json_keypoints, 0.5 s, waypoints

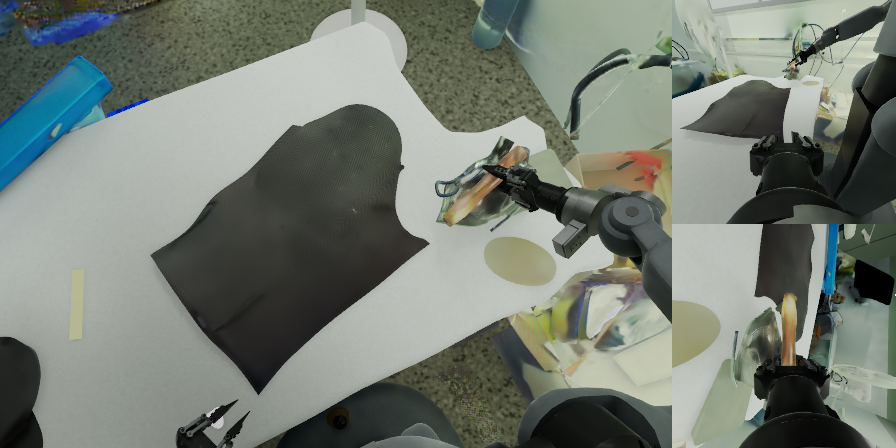R 413 -487 125, 78 27 -57, 52 22 82, 32. L 233 147 95, 30 -80 -51, -94 -35 0, 29. Camera 159 -12 1159, 28 -14 -95, -45 -89 0
{"right": {"points": [319.9, -518.9, 192.9, 399.8, -492.3, 103.5, 427.1, -480.8, 146.7]}, "left": {"points": [196.9, 243.2, 156.6, 209.9, 138.1, 95.1, 255.7, 155.2, 94.9]}}

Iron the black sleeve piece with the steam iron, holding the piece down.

{"right": {"points": [313.8, -585.7, 195.8, 398.7, -566.6, 110.9, 419.9, -558.9, 142.8]}, "left": {"points": [199.8, 239.7, 161.4, 212.7, 133.4, 101.7, 259.8, 150.9, 101.8]}}
